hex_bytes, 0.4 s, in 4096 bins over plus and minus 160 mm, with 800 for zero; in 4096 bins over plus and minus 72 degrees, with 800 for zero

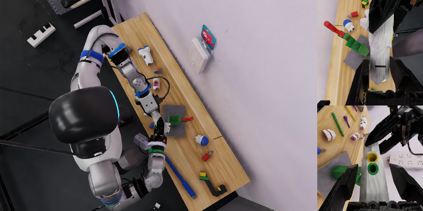R 3 899 180, 6 28 96, 17 -95 26, 58. L -16 908 224, 39 75 -54, -88 13 -46, 32. Camera 1067, 0 96 27, 100 0 0

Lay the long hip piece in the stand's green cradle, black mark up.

8047FC8008017FD7FEFFF8008008007FE7FF804FFF
